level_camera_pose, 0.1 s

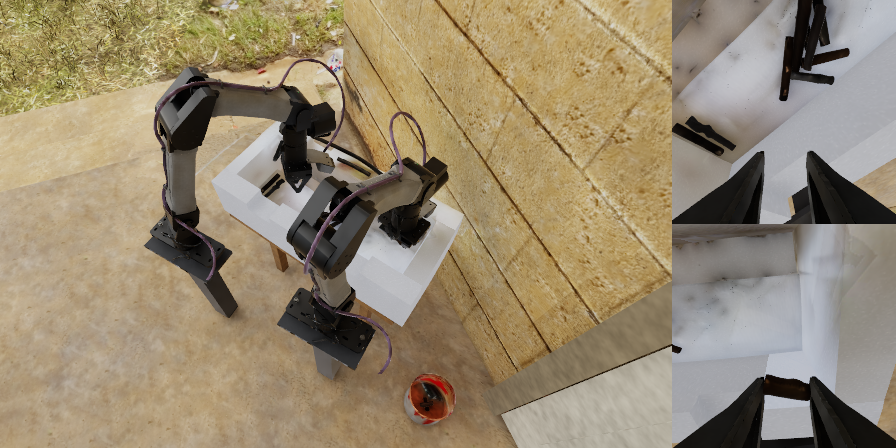R 154 853 474, 3 100 1, 77 -2 -64, 32. L -104 870 654, -4 98 -18, 24 -17 -96, 30. Camera 1401, 0 85 52, 100 0 0
R539713369503600501577498436032 L474718414496598482524483404030

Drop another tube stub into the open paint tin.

R546709361506600503573497431030 L477720410493597476517478404030
